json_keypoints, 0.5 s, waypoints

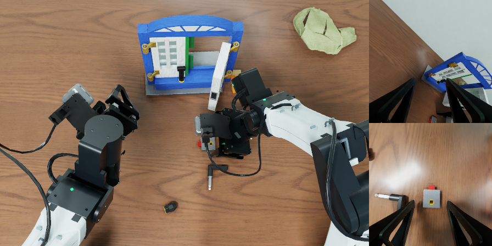R 306 -36 22, -3 52 -85, 100 4 -1, 59. L 336 183 210, 92 6 -39, 31 -73 61, 56. Camera 34 36 901, 34 0 -94, 0 -100 0
{"right": {"points": [309.6, -98.0, 124.7, 266.3, -37.4, 22.7, 345.1, -34.1, 21.7]}, "left": {"points": [226.2, 175.6, 257.4, 347.9, 154.9, 233.1, 324.5, 210.5, 187.1]}}

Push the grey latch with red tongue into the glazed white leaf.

{"right": {"points": [310.6, -96.1, 118.8, 267.3, -37.0, 15.8, 347.1, -33.7, 15.1]}, "left": {"points": [226.2, 175.5, 257.5, 347.9, 155.0, 233.1, 324.6, 210.5, 187.4]}}
